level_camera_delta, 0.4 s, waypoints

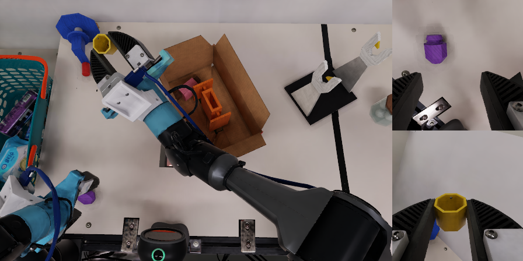R -167 439 285, -62 -11 78, 74 -43 52, 33. L -249 609 21, 11 95 31, 53 -32 79, 66. Camera 700, -1 96 27, 100 1 0

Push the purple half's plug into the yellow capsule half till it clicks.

R500500500500500500467 L495506496498500504501
